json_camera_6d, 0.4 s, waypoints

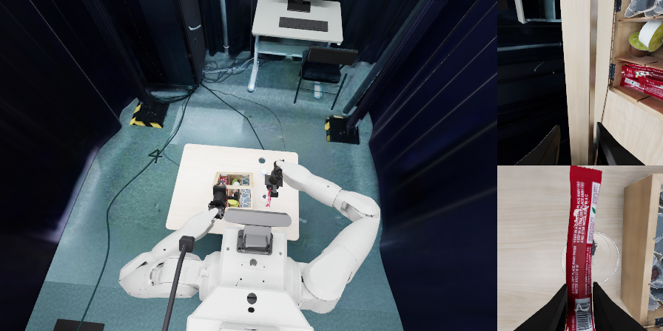R 126 136 1397, -16 60 79, -99 -14 -9, 22. L -148 105 1309, 3 -57 82, -4 82 57, 33. Camera 1446, 2 -45 -89
{"right": {"position": [0.126, 0.136, 1.397], "rotation": [-0.051, 0.792, -0.608, -0.986, -0.135, -0.093], "gripper": 0.022}, "left": {"position": [-0.148, 0.105, 1.309], "rotation": [0.999, 0.049, -0.005, -0.038, 0.820, 0.572], "gripper": 0.033}}

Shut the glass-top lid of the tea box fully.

{"right": {"position": [0.126, 0.132, 1.396], "rotation": [-0.053, 0.795, -0.604, -0.986, -0.138, -0.096], "gripper": 0.018}, "left": {"position": [-0.153, 0.191, 1.351], "rotation": [0.999, 0.043, 0.000, -0.030, 0.694, 0.719], "gripper": 0.032}}
